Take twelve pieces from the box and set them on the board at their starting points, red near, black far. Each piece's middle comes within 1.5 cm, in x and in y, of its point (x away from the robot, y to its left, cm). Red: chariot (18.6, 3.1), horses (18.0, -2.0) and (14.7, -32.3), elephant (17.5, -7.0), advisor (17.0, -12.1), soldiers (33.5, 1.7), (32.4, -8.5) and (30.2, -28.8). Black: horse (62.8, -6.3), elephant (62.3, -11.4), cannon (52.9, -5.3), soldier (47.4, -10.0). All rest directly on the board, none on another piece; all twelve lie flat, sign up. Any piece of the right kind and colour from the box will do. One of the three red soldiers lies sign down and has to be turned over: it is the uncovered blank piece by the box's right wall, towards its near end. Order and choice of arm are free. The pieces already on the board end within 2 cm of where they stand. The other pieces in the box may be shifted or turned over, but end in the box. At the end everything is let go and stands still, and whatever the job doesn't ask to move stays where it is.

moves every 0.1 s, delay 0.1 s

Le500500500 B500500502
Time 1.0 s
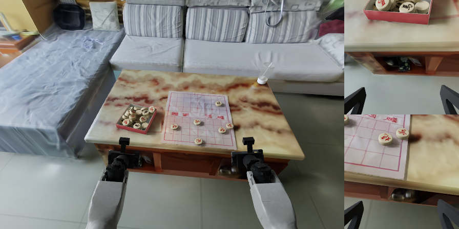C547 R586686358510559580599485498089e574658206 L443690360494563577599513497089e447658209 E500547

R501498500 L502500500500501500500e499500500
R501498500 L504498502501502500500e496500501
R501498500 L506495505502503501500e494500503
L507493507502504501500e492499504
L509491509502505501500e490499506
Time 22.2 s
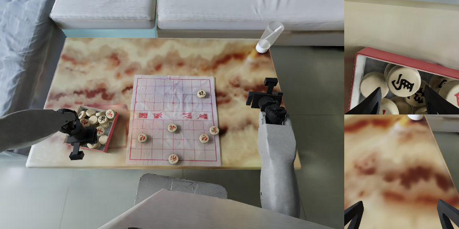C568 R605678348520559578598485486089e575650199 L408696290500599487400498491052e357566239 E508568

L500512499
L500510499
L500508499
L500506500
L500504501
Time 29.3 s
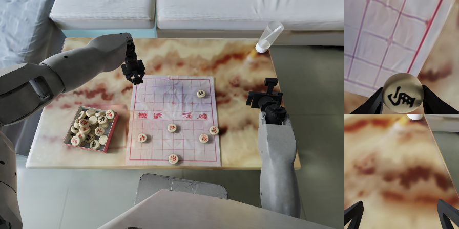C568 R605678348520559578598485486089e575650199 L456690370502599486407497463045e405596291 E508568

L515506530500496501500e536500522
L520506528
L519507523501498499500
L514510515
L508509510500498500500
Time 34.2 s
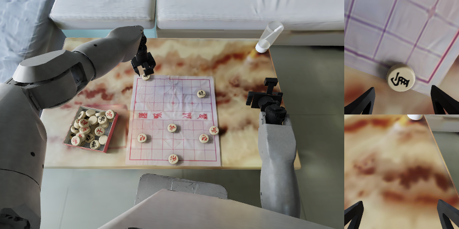C568 R605678348520559578598485486089e575650199 L464693384501599487409496458067e422596301 E508568

L474490469501499503500e453485484
L475494468501500504500
L478493468502500503500
L484495478
L485498476500500502500
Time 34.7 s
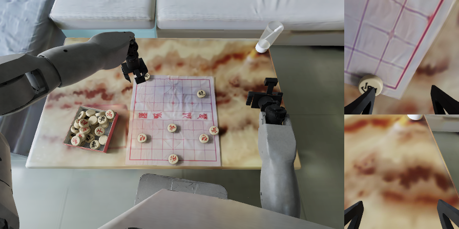C568 R605678348520559578598485486089e575650199 L454688370496599490409492458067e402590293 E508568

L482499472501500503500
L483497465501500503500
L483499475
L481499476500500503495
L481498473501500503495
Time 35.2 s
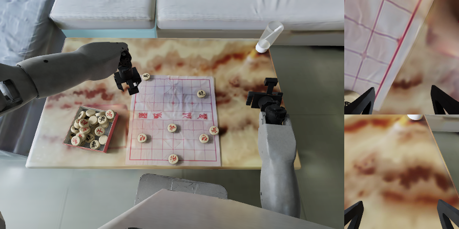C568 R605678348520559578598485486089e575650199 L447687357492599491410489458067e390587285 E508568

L484497466501500503490
L484499476501500503491
L482499475500500503494
L483497472501500503500
L482497466e478495474
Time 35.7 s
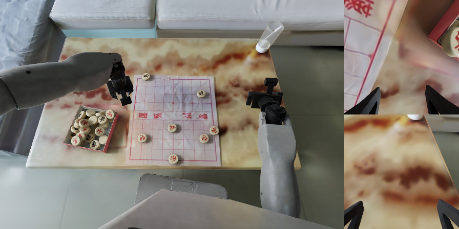C568 R605678348520559578598485486089e575650199 L440686344487599493410486458054e381584277 E508568

L483499476501499502500e484498479
L482501473500499503500
L482500469500500504500
L484497466501501503500
L484498477
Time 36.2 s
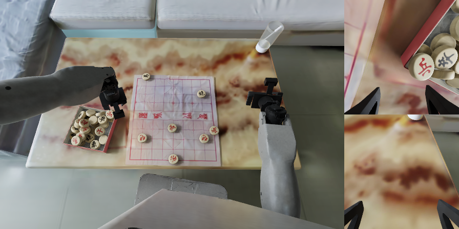C568 R605678348520559578598485486089e575650199 L433686330483598494411482459054e373581267 E508568

L483498477501499502500
L483499472501499503500
L483498465501500503500
L485499477
L485500480500500502500
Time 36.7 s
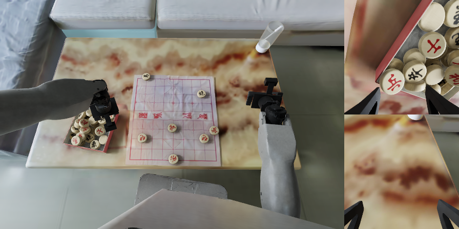C568 R605678348520559578598485486089e575650199 L425685317479598496411479459054e367576258 E508568

L487501480501500502500
L489500478e491496482
L491500485e494499486
L491506486500499502500
L492509487
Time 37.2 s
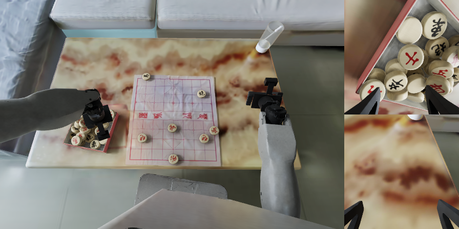C568 R605678348520559578598485486089e575650199 L419685309476597497412477458054e363574252 E508568

L494508491500500502500
L496505496
L498506497
L498507499
L498507500
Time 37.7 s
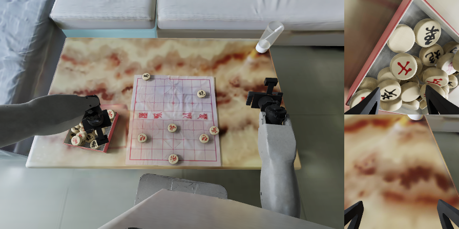C568 R605678348520559578598485486089e575650199 L418688306474597498412476458054e363574250 E508568

L498506501
L499505501
L499505501
L498504500
L499502500
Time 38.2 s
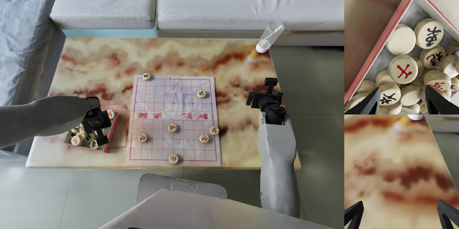C568 R605678348520559578598485486089e575650199 L417690306474597498412476458054e363575251 E508568

hold
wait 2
L498507500
L496513499
L495516497
L496516497500501501500
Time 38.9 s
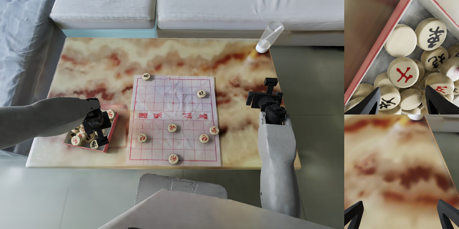C568 R605678348520559578598485486089e575650199 L416694306474597498413476458054e363576251 E508568

L497514499
L498513500
L498511499
L497510500
L498508500
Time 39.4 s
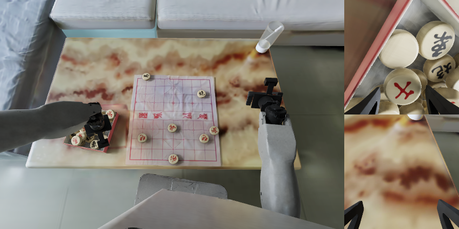C568 R605678348520559578598485486089e575650199 L414700305474596498412475459054e364579252 E508568

L499506500e501507497
L500503501e501506496
L499504498
L499504494
hold
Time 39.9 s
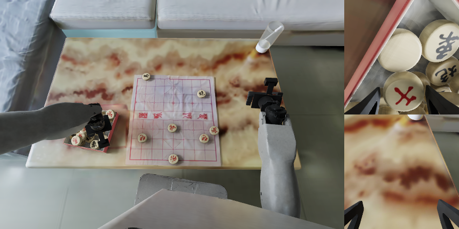C568 R605678348520559578598485486089e575650199 L414702306474596499413476458054e365580251 E508568

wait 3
L500500500500500500495
L500500500500500500495
L500500500500500500490
L500500500500500500490
L500500500500500500490
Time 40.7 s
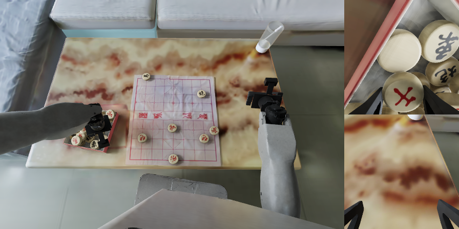C568 R605678348520559578598485486089e575650199 L414702306474596499412475458046e365581251 E508568

L500500500500500500490
L500501500500500500495
L500500500500500500495
L501496503500500500495
L502492506500500500505
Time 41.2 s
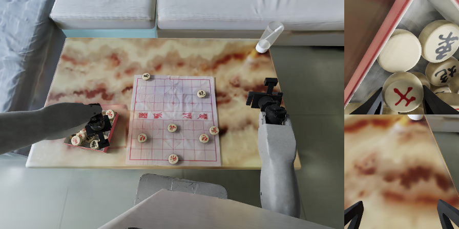C568 R605678348520559578598485486089e575650199 L414702306473596499412475458045e365580251 E508568

L502490505
L502489502
L502483501
L501479501
L501476502
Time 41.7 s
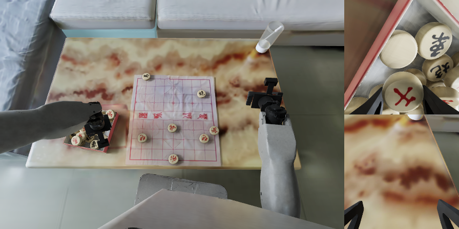C568 R605678348520559578598485486089e575650199 L415697305473596497412474459045e364579250 E508568

L500475503
L499484502
L498493502
hold
hold
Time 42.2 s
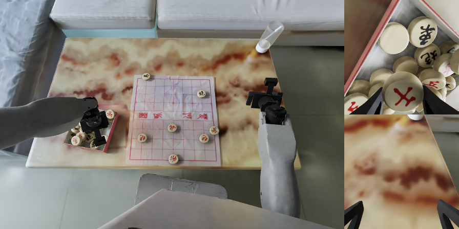C568 R605678348520559578598485486089e575650199 L414690306473596498413475459045e362575249 E508568

hold
L514498494500496498500
L528496488500492496500
L527496490500494496500
L529497490500495495500
L530498487500492495500
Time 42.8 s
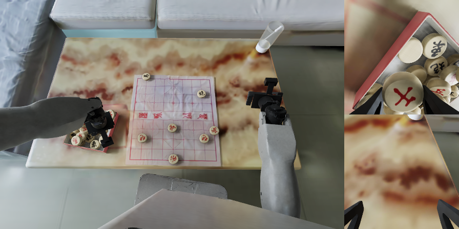C568 R605678348520559578598485486089e575650199 L423688303478598496415479452045e363576250 E508568

L534498485500491495500
L524499489500495497500
L526499489500495496500
L529499488500492496500
L535499485500491495500
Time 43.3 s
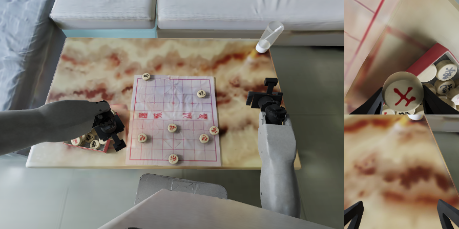C568 R605678348520559578598485486089e575650199 L436687297485599494420484442045e364579251 E508568

L526501489500495496500
L527501489500495496500
L530500488500492496500
L535500485500490495500
L527500488500495495500
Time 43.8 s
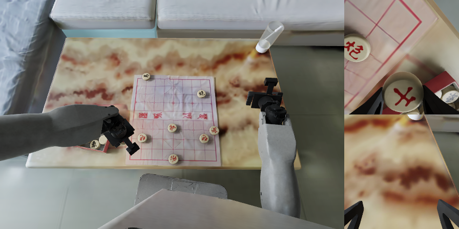C568 R605678348520559578598485486089e575650199 L449687291493599492428489431045e367583253 E508568

L525501488500495496500
L528501488500492496500
L535501485499491495500
L528500487499495495500
L526501488500495496500
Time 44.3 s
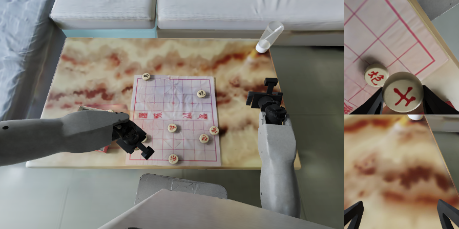C568 R605678348520559578598485486089e575650199 L464688285502600491436494424045e370589254 E508568

L528501488500492496500
L535502485500491495500
L528500487499495496500
L525502487499495496500
L528504488500492496500
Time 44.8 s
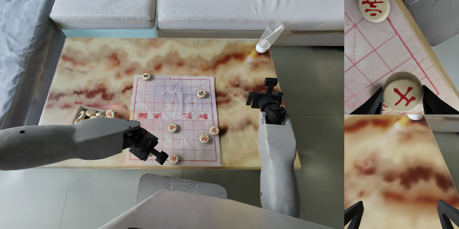C568 R605678348520559578598485486089e575650199 L477688279510599491444498417045e375597254 E508568

L531505487500491495500
L529508483499494495500
L521511486499495497500
L515511492500495498500
L511508496500496498500
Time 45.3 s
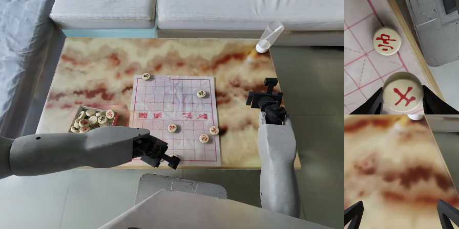C568 R605678348520559578598485486089e575650199 L489691274518598493454502411045e379604253 E508568

L505509498500497499500
L501510499
L499510501500498500500
L500509500e501506491
L500508500500498499500e501506491
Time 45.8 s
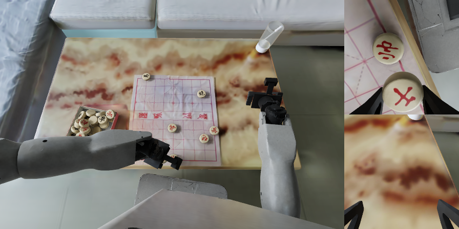C568 R605678348520559578598485486089e575650199 L491695274519598494458503409045e381607251 E508568

L500509497
L499509496
L499506499
L501502500
hold
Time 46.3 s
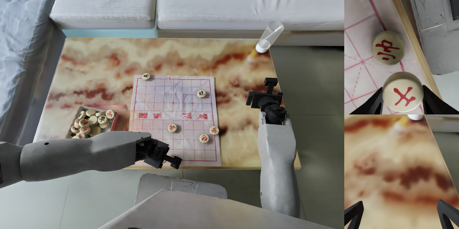C568 R605678348520559578598485486089e575650199 L491698274520598494459503409045e381609249 E508568

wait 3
L498505497
L497508494
L497511493
L498511495
L500509500
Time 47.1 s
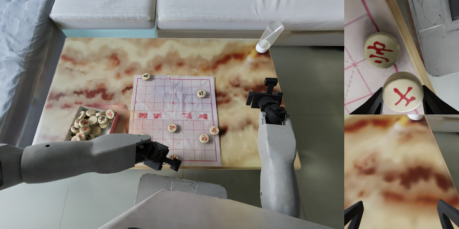C568 R605678348520559578598485486089e575650199 L490701272520598494459503409045e381609248 E508568

L501507501
L500507500
L500506500
L500506500
L501506502
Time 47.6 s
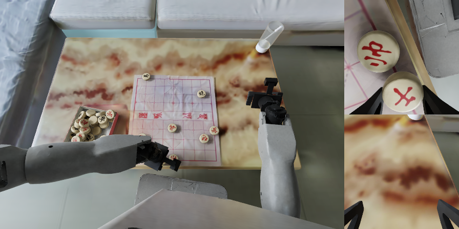C568 R605678348520559578598485486089e575650199 L490704272520598494459503409045e382611248 E508568

L501504501500500500523e502505495
L500502500500500500523e501504495
L500501498499500500516
L500501498
hold
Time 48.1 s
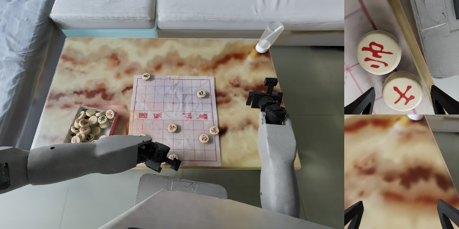C568 R605678348520559578598485486089e575650199 L490705273520598494459503409067e383612246 E508568

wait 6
L499496502
L499493505
L499491504
L499489503
L497480504
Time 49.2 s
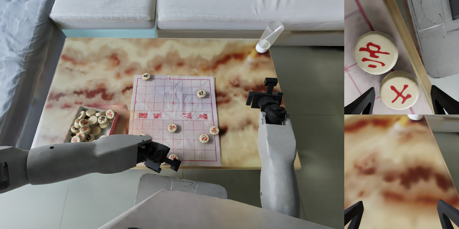C568 R605678348520559578598485486089e575650199 L490704272520598492459502409067e382611247 E508568

L494473504501498500500
L482474509501496501500
L470481511501494501500
L465486510500494502500
L462491511501494502500
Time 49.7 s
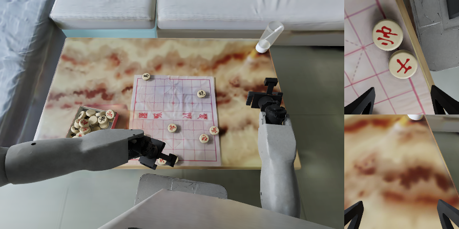C568 R605678348520559578598485486089e575650199 L484693276521598494464502407067e376604246 E508568

L463494508500495501500
L461496507499495501500
L473497506500497502500
L473498508501496502500
L471498509500495500500
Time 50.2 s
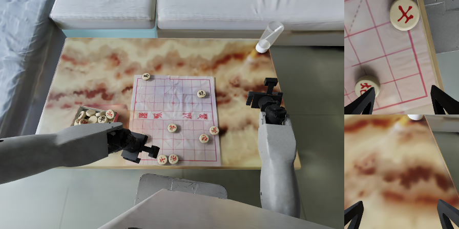C568 R605678348520559578598485486089e575650199 L468690280519598495471501404067e367592242 E508568

L463498510500494501500
L469500508501496503500
L471499508500497502495
L471498508499496500495
L462498512500494501490
